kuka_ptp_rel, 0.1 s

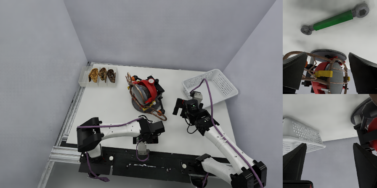R joints 30 64 50 -29 20 27, 292 -188 179, 77 4 -64, 5 99 13, 91. L joints -69 94 65 -54 -9 105, 173 29 89, 18 -6 -98, -11 99 -8, 92. Camera -130 46 985, 53 3 -84, 9 -100 2

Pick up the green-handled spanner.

L: PTP_REL {A1 -0.47, A2 0.31, A3 0.03, A4 -0.04, A5 -0.03, A6 0.91}
